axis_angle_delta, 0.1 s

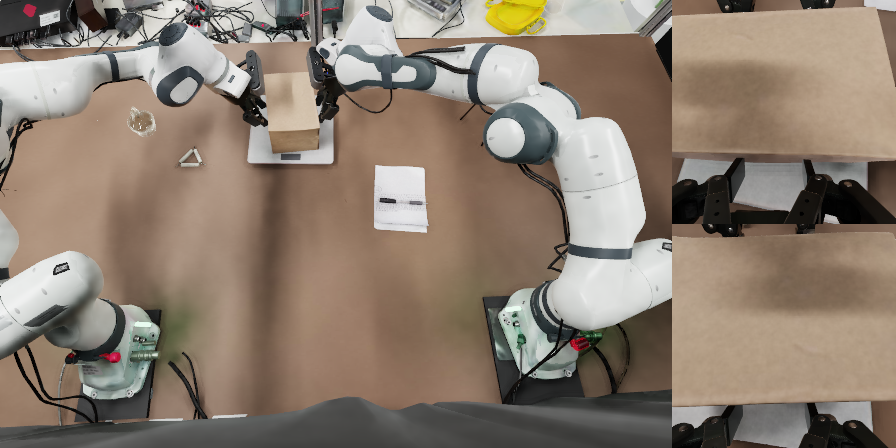R 619 13 84, -7 44 -90, 100 10 -3, 61. L 602 173 99, 8 -42 -90, -99 -13 -3, 60. Camera -150 -2 1039, 38 -2 -92, -4 -100 1

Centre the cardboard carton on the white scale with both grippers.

right position: -0.1 -0.2 -0.2; rotation: 0.79 -0.43 0.44 2.4; gripper: 6.1
left position: -0.4 1.0 -1.5; rotation: -0.85 0.42 -0.33 3.1; gripper: 6.0
